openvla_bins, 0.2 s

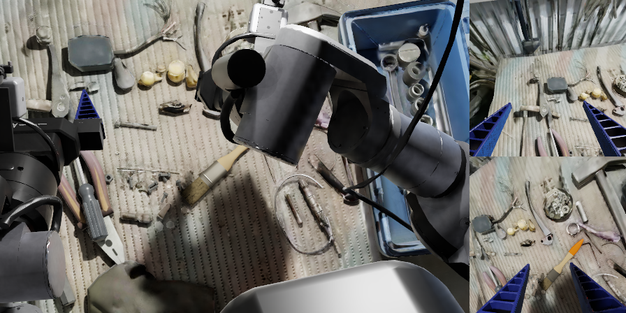R 3 -75 980, -17 -13 98, 96 20 19, 59. L -240 -73 932, -3 -69 73, 100 -3 1, 103. Camera 1081, 0 -20 -98

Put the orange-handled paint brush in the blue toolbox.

124 141 139 117 140 154 124 128 128 128 128 128 128 255
